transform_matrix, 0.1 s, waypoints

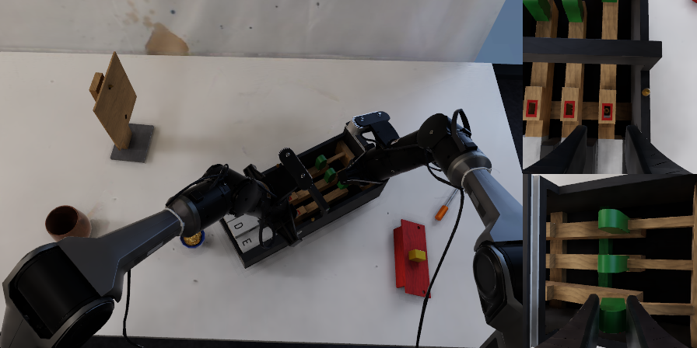R 383 -152 125, 13 50 -86, 47 -79 -39, 18. L 309 -30 127, 24 -41 -88, -86 -51 0, 27. Camera -7 6 875, 46 2 -89, 3 -100 0
right matrix: 0.873 0.471 0.129 0.383 0.354 -0.793 0.496 -0.152 0.335 -0.387 -0.859 0.125; gripper: 0.018
left matrix: 0.454 -0.857 0.243 0.309 -0.752 -0.515 -0.411 -0.030 0.478 0.003 -0.879 0.127; gripper: 0.027

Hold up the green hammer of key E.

right matrix: 0.873 0.469 0.135 0.383 0.353 -0.797 0.490 -0.152 0.338 -0.380 -0.861 0.125; gripper: 0.013
left matrix: 0.453 -0.861 0.231 0.302 -0.770 -0.508 -0.386 -0.019 0.450 -0.003 -0.893 0.132
